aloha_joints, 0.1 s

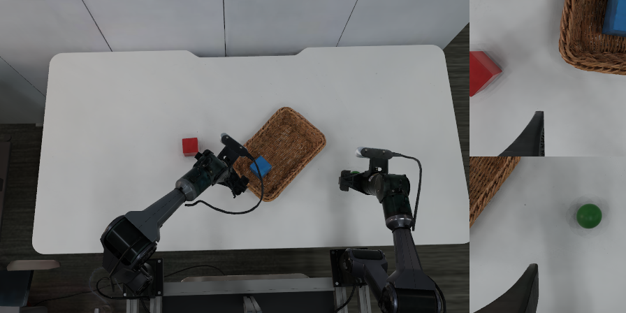R joints -7 63 -40 -2 54 3, 216 -333 192, 25 -1 -97, -14 -99 -3, 99. L joints -45 100 -68 3 50 -7, 268 50 167, 17 -12 -98, -63 -77 -1, 98. Camera 5 36 1336, 26 -1 -97, -6 -100 0
[-0.781, 1.741, -1.184, 0.048, 0.872, -0.116, 0.99, -0.120, 1.106, -0.700, -0.032, 0.949, 0.045, 1.00]

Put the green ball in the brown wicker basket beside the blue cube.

[-0.653, 1.478, -0.910, 0.054, 0.795, -0.127, 1.00, -0.185, 1.459, -0.816, -0.040, 0.890, 0.042, 1.00]
